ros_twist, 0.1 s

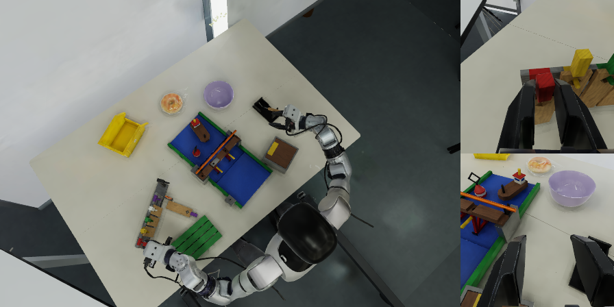R 384 -236 170, 76 50 -41, 55 -84 2, 41. L 301 401 136, 79 45 -43, 49 -87 -2, 14. Camera 117 177 1215, 24 -18 -95, -61 -79 0

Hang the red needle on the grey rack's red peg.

right_twist: {linear: {x: 0.000, y: 0.000, z: 0.000}, angular: {x: 0.00, y: 0.00, z: 0.00}}
right_gripper: {position: 0.040}
left_twist: {linear: {x: 0.036, y: 0.008, z: -0.006}, angular: {x: -0.06, y: -0.06, z: -0.27}}
left_gripper: {position: 0.000}
